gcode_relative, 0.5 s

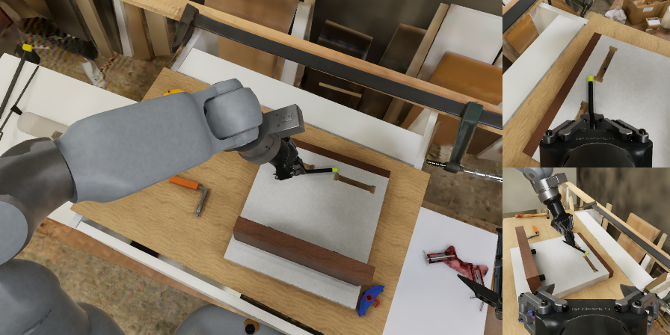R 400 -264 575, 31 76 -57, 92 -38 0, 102. L 474 36 424, 25 -43 -86, -87 -50 0, 7. Camera 167 18 1161, 34 15 -93, 42 -91 0

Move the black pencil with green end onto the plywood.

T2 G91 G1 X-6.6 Y5.4 Z52.2 A0.3 B-0.3 C-0.4 S0.0
